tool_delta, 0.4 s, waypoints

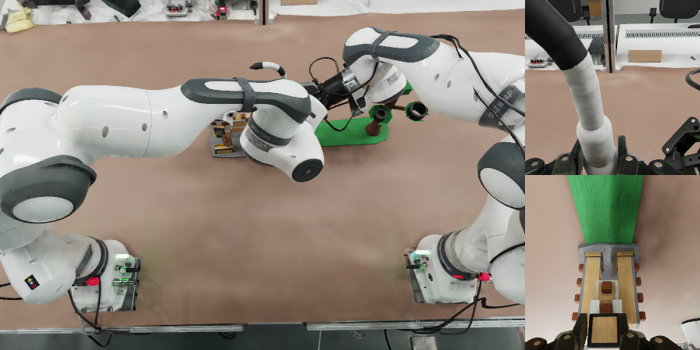R 106 852 533, -74 67 -7, 10 1 -100, 30. L 51 765 538, -8 49 87, 100 2 9, 29. Camera 1032, -1 94 35, 100 1 0

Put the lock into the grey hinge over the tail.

R500500502500499500470 L494499503500499500471
